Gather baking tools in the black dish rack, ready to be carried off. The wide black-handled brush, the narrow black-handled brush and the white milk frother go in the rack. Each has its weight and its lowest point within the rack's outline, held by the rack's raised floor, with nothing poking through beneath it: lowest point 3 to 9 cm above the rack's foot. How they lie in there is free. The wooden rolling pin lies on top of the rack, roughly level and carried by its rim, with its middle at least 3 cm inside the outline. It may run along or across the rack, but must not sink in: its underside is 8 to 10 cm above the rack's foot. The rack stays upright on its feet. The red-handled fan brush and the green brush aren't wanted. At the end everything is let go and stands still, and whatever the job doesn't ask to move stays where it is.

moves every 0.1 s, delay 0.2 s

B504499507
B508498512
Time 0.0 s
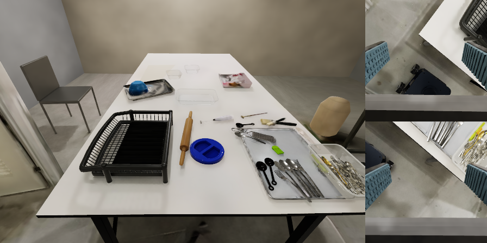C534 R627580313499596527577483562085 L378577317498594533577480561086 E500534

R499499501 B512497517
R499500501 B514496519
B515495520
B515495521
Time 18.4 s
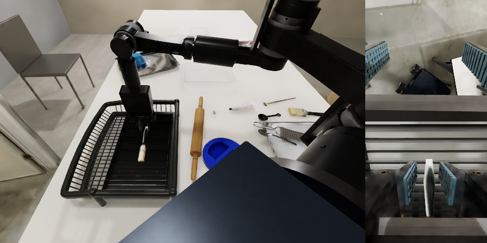C547 R462638368501599510600500498028 L353571217478594525523480595086 E461546

hold
R500491500
R500482500
R500467501
R500455500
R505457501500500500540
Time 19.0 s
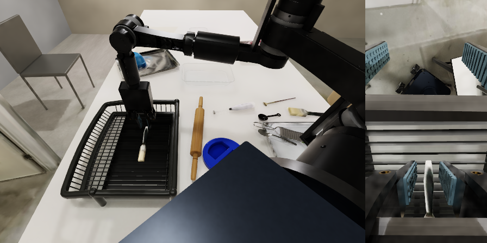C547 R463631369501599510600500497028 L353571217478594525523480595086 E461546

R512464503500500500540
R518470504500500500540
R522473505500500500527
R524474505500500500515
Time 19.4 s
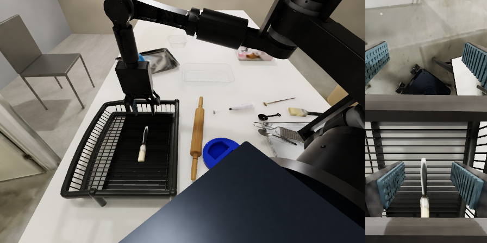C547 R467614369501599510600499498069 L353571217478594525523480595086 E461546

R524474505501500500507
R513485504
R503496502
hold
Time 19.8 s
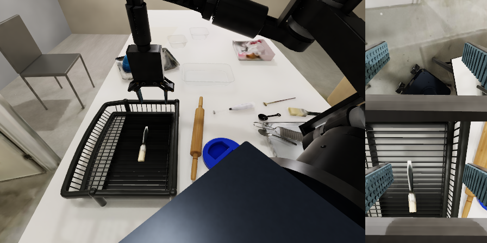C547 R476605371501599511600499498082 L353571217478594525523480595086 E461546

hold
hold
R502500505500502501500
R509497520500505502500
R520494539501510502500
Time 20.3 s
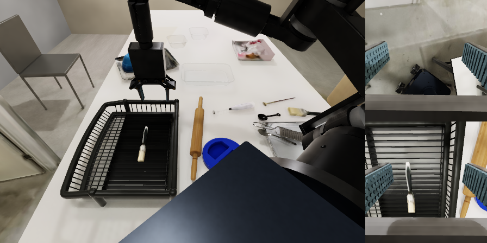C547 R476605371501599511600500497082 L353571217478594525523480595086 E461546

R532493557502515503500
R547492570502519504500
R564493579503523504500
R583495583503527504500
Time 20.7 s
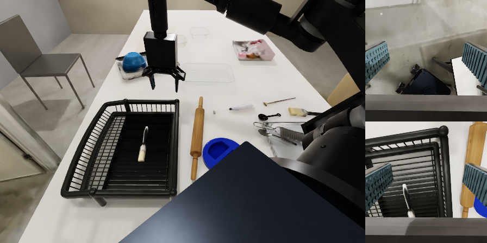C547 R490602393499599513597504477082 L353571217478594525523480595086 E461546

R602499581502529504500
R619504574502531504500
R635510561501532503500
R647516545500533502500
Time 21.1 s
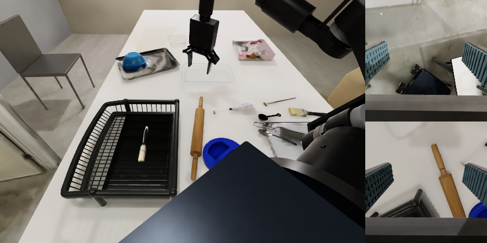C547 R533602427500598517579511439082 L353571217478594525523480595086 E461546

R653522525499533501500
R652529504498532501500
R648534484497531501500
R638536467496529500500
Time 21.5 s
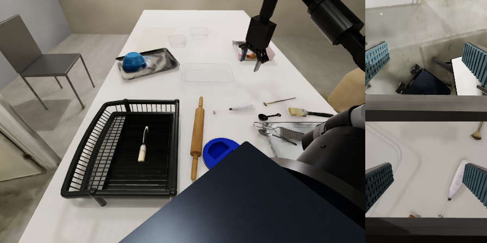C547 R597611438506599515540511409082 L353571217478594525523480595086 E461546

R624537455495527500500
R606536447495524500500
R586533446495520500500
R567528450495516501500
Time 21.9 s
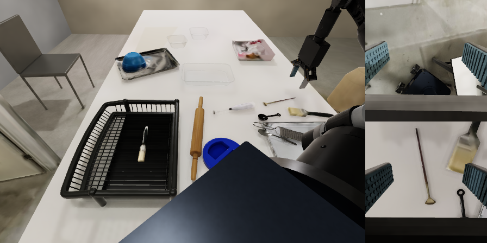C547 R651626420510599505501504400082 L353571217478594525523480595086 E461546

R546521461496512501500
R525512477498507500500
R509504492
R502501498
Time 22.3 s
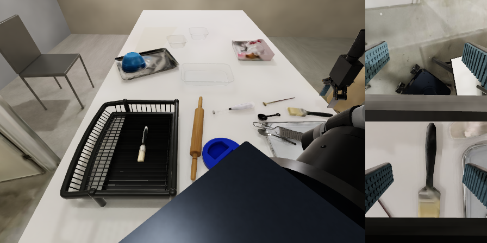C547 R672636402510599497483499402082 L353571217478594525523480595086 E461546

hold
hold
hold
hold
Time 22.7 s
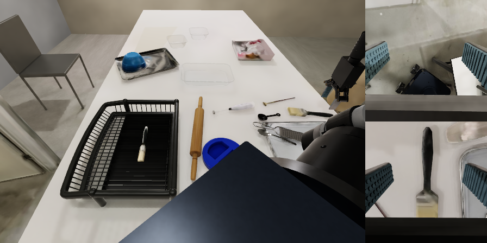C547 R672636402510599497483499402082 L353571217478594525523480595086 E461546

R502505500500500500464
R504511500500500500464
R505513499500500500472
R505514498500500500491
R506514498500500500506
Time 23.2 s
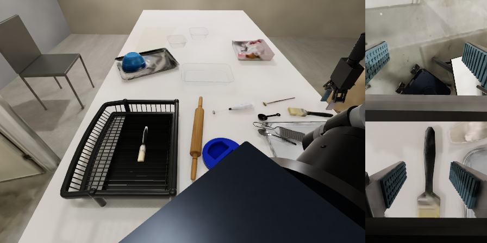C547 R673639403510599498483500401039 L353571217478594525523480595086 E461546

R506513498
R504510498
R502511499
R501513499
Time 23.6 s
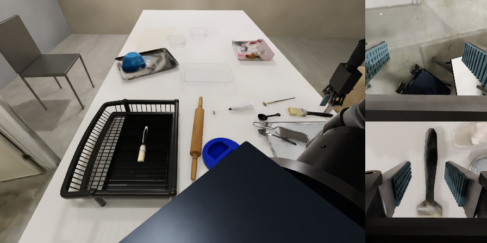C547 R675644403510599498483500401043 L353571217478594525523480595086 E461546

R501514499
R501510499
R501507498
R501506499
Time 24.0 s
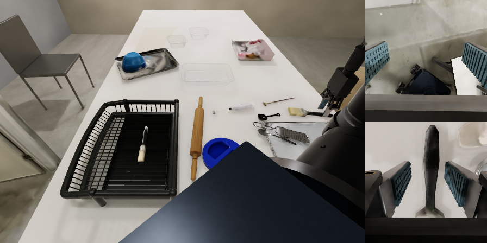C547 R675649403510599498483500401043 L353571217478594525523480595086 E461546

R500503500500500500460
R500501500500500500460
R500500500500500500468
R500500500500500500471
